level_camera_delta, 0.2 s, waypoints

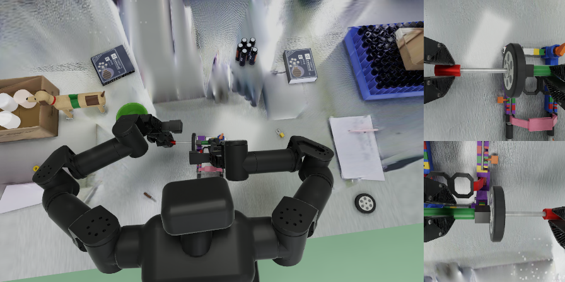R -11 1119 336, -24 84 48, 1 -50 87, 17. L -189 1116 341, 27 96 -1, -1 0 -100, 18. Camera 1224, -1 96 30, 100 1 0

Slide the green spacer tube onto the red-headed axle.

R501500499500500500483 L509499501501500500482
